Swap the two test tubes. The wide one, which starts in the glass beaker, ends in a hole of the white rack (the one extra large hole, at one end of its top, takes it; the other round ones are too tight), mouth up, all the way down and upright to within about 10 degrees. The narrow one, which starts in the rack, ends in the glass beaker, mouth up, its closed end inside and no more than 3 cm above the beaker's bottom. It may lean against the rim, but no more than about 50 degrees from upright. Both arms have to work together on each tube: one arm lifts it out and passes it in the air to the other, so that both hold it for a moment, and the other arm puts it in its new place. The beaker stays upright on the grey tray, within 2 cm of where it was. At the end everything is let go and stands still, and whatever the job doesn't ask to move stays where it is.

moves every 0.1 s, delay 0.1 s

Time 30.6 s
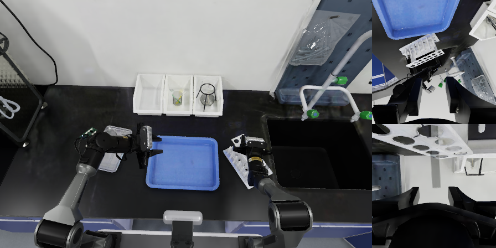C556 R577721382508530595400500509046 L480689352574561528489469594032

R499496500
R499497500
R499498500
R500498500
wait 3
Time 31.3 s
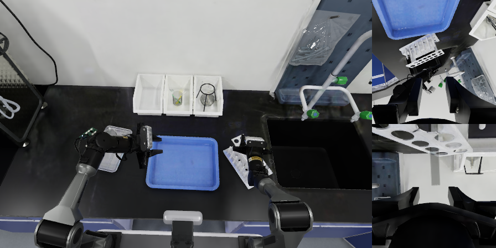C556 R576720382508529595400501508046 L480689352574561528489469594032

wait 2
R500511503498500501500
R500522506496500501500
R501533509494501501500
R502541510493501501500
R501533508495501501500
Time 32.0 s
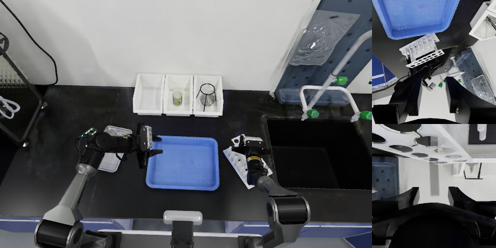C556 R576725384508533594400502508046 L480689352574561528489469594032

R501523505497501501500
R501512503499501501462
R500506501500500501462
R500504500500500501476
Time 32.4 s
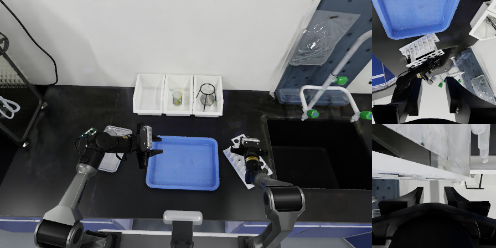C556 R577732386508535593400502508023 L480689352574561528489469594032

R500504500499500501494
R501505499499501501494
R501505499499501501494
R501492498501501501490
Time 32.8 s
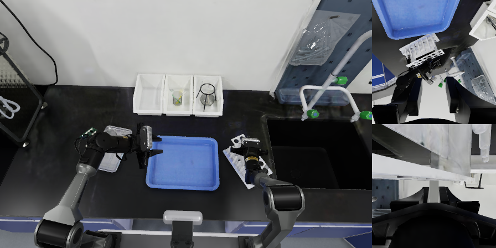C556 R576732386508535593400502508015 L480689352574561528489469594032

R501478497503501501490
R500461494505500500490
R500449491507500500490
R500445488508501500490
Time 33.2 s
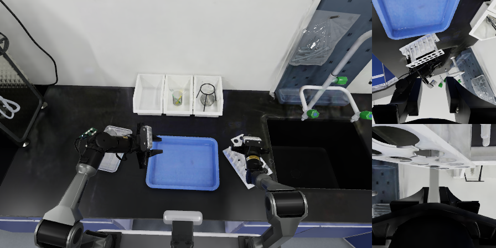C556 R576724385508531595400500508015 L480689352574561528489469594032

R501445486508501499490
R499446483508500499490
R497447482508499499490
R484458491507494497490
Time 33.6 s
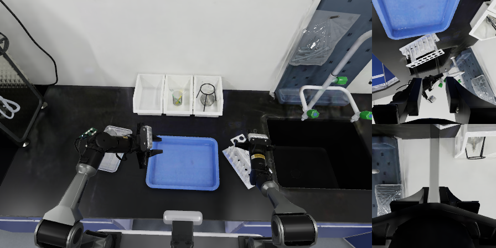C556 R576705381508520598400500509015 L480689352574561528489469594032

R471470501507489496490
R468481506505488495490
R462485507505485495490
R459486507505484496490
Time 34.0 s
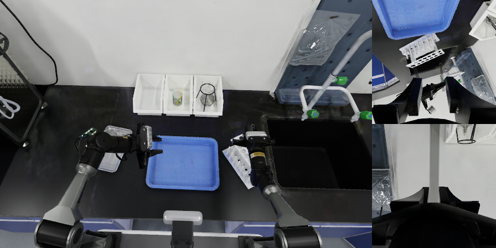C556 R569695381499512599400504498015 L480689352574561528489469594032

R463489507505486497490
R461490505505485497490
R459489504505484496490
R463490503504486497490
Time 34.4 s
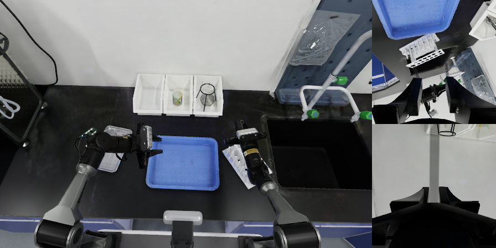C556 R556691383482507598402509482015 L480689352574561528489469594032

R461491501504485497490
R459492499504484497490
R464494498503486498490
R462494496503485498490
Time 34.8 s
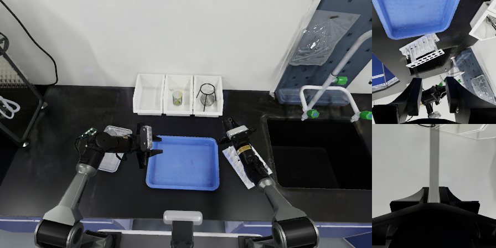C556 R543688383465504594407515465015 L480689352574561528489469594032

R460495494503484498490
R466496495502486499490
R464497492501486498490
R463499491500485498490
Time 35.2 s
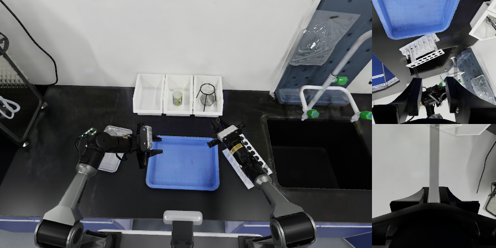C556 R531686381449503586416521450015 L480689352574561528489469594032

R469499492500487498490
R467501490500486498490
R466503488499485497490
R472503490499488498490
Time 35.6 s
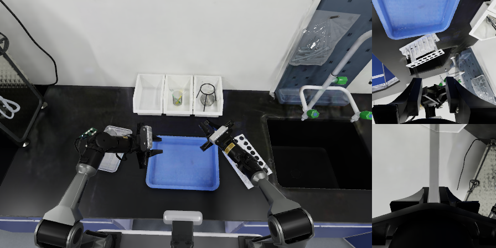C556 R519686377434504575428526436015 L480689352574561528489469594032

R471505487498488497490
R470507485497487496490
R476505489497490498490
R475508487497489497490
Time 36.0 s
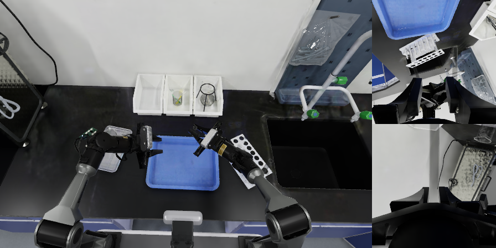C556 R507688371422509562443531423015 L480689352574561528489469594032

R475510486496489495490
R480508490496492496490
R483509491496493496490
R486509493496494497490
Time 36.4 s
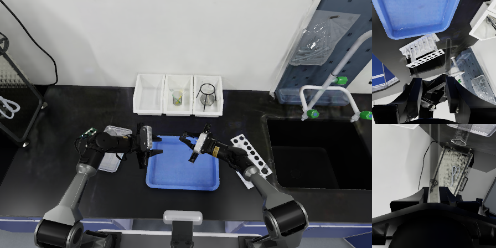C556 R499691365413516547460534415015 L480689352574561528489469594032

R487509494496495497490
R489507497496497497490
R492505499496499498490
R494504502496501499490
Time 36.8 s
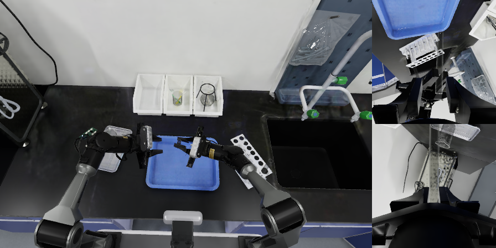C556 R493695359409522535473535410015 L480689352574561528489469594032

R496503504496502500490
R497503506496503500490
R497502506497504500490
R497502506497504500490
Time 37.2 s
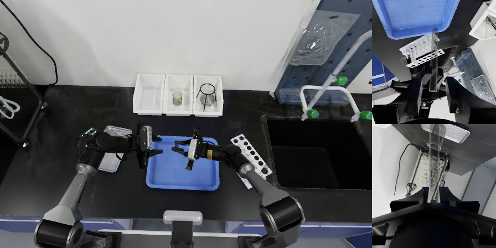C556 R491697356408526529480534408015 L480689352574561528489469594032

R497502507497504500490
R499500510497505501490
R500498512497507502490
R501497513497508503490
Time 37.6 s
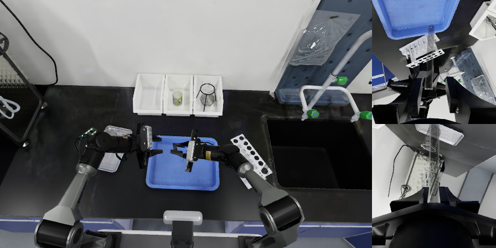C556 R490698355408529526485534407015 L480689352574561528489469594032

R501497513497508503490
R501497514497508503490
R501496514497508503490
R502497513498508503490
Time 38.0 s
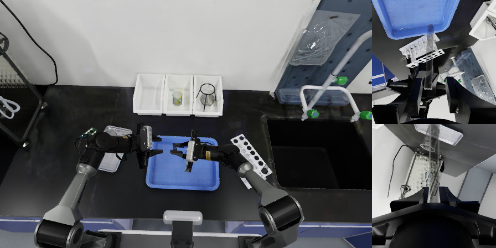C556 R490698355408529526485534407015 L480689352574561528489469594032

R502497511499506502490
R501499507499504501490
R501501503
hold
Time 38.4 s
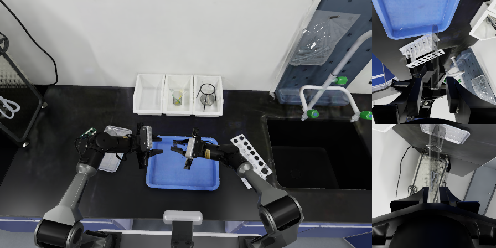C556 R490697358409527531478532408015 L480689352574561528489469594032

hold
hold
L513501503
L522502505
L524502506
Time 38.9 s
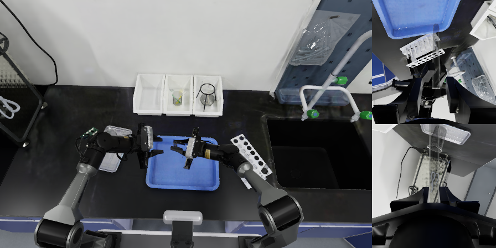C556 R490697358409527531478532408015 L482689352575560527490469595032

L521501507
L518500507
L516499506
L513499505
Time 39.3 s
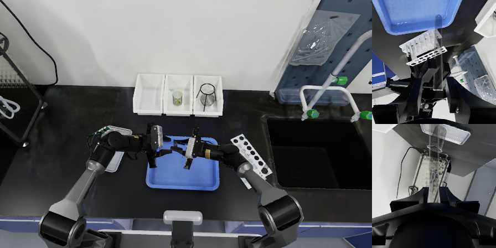C556 R490697358409527531478532408015 L490691353575561526490471595032

L511498505502499501500
L509498505503499501500
L507497505503499501500
L507496505503499501500
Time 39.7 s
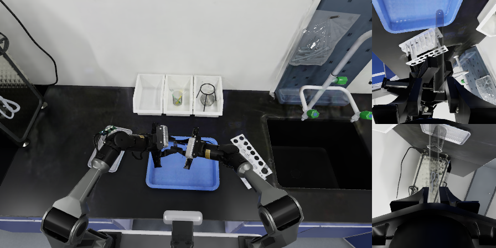C556 R490697358409527531478532408015 L493691353575561526491471595032

L508495504503499501500
L506495504503498501500
L503496504503498501475
L500496504503498501475
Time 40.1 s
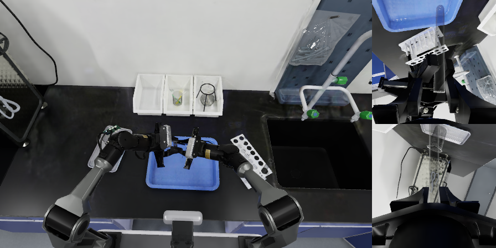C556 R490697358409528531478532408015 L496691354575561526490471595026

L500497502503499501488
R500498501 L501497499502500501494
L501497499502500501494
L501497500502500501494
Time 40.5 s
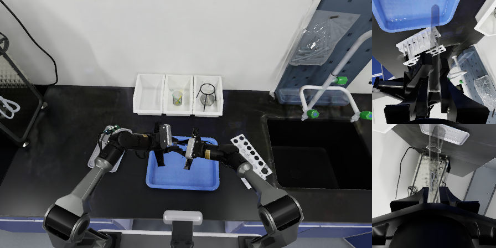C556 R490698358409528531478531408015 L496691355574561527489470595015

L501498500
L501498499
L500498499
L500498500
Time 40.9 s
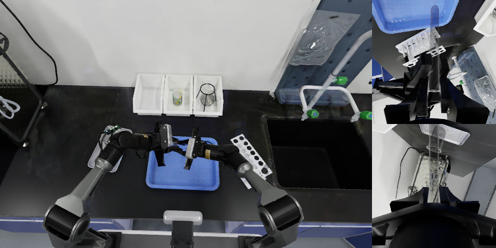C556 R490698358409528531478531408015 L496691355574562528490469595015

L500498499
L500498499
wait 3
R500500500500500500523
R500500500500500500523
R500500500500500500516
L498501502
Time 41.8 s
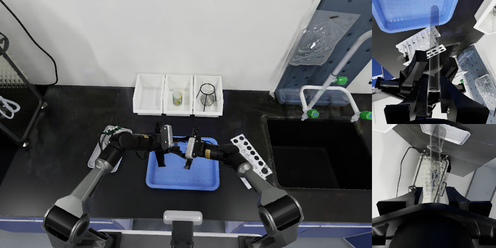C556 R490697358409528531478532408035 L496690354574561528490468594015

L498501502
L498501502
L499501502
R514504498500501500500 L499501502
R529508496500503500500
R541510494500504500500
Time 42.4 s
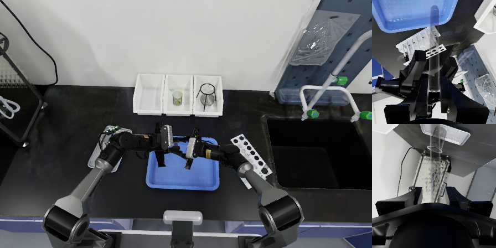C556 R492698358410528532477531408036 L496690354574561528490468594015

R530506494
R529507493501505501500 L492501508499497501490
R533509493501509501500 L484502515499495501490
R536512493500512501500 L481502518499493502490
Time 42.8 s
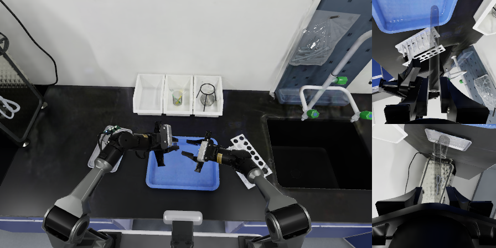C556 R504700357412528539470531410036 L495690355573561529489468594014

R524509496500508500500 L475503523499491503490
R512506499500504500500 L470504526499490503490
R504504500 L466505528499489504490
R502505499 L463505528499488504490
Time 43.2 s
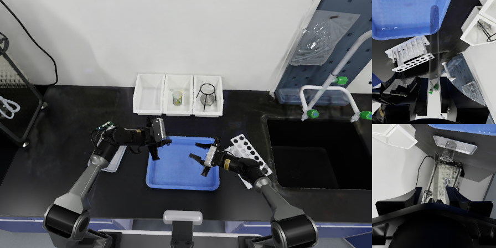C556 R511701355416527546462532413036 L487691363569563536480469593014

R502505499 L462505527499488504490
R502505499 L461505525499488504490
R501504499 L460504523499488504490
R500503498 L459504522499488504490
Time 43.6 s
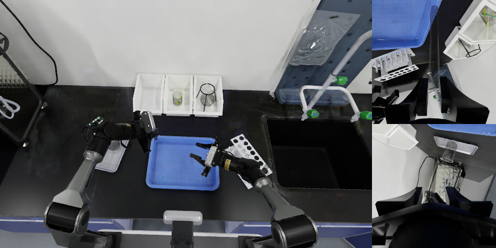C556 R511702355416527547462531413036 L474692372562566544469470590014

R499502498 L458503522499488504490
R499501499 L457503520498488504490
L456504518498488504490
L456504517499488504490
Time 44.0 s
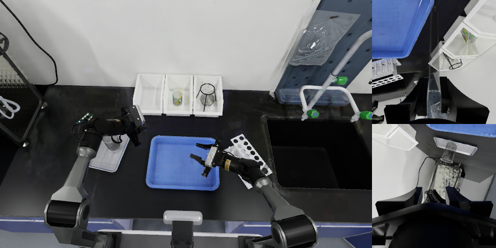C556 R511702355416527547462531413036 L461694378553568550458470586014

L456503515499488504490
L455503514499488504490
L454502513499488504490
L454502511499488504490
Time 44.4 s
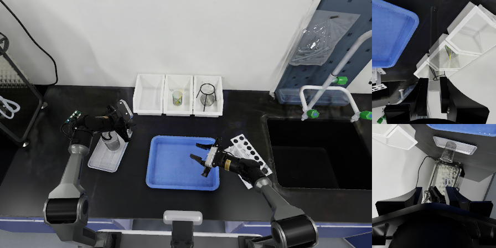C556 R511702355416527546462531413036 L447695384545571555448471580014

L457502509499489504490
L462502507499490504490
L468501506499492504490
L478500504499494503490
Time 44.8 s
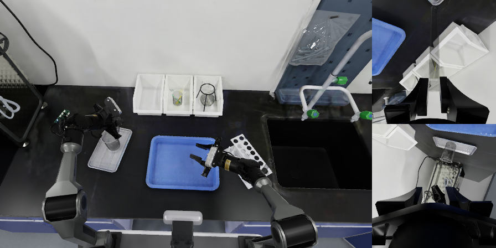C556 R511702355416527546462531413036 L434696387536573558439471574014

L482502503500495503490
L484503502500496503490
L485504502500496503490
L486505502500496503490
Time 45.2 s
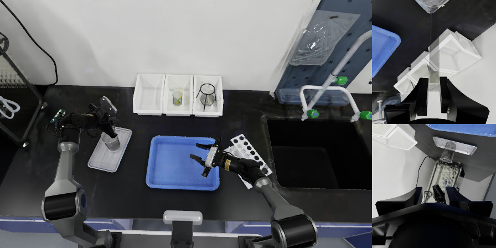C556 R511702355416527546462531413036 L430697387533574559436471572014

L486506502500497503490
L486506502500497503490
L486506502501497503490
L488505502501497503490
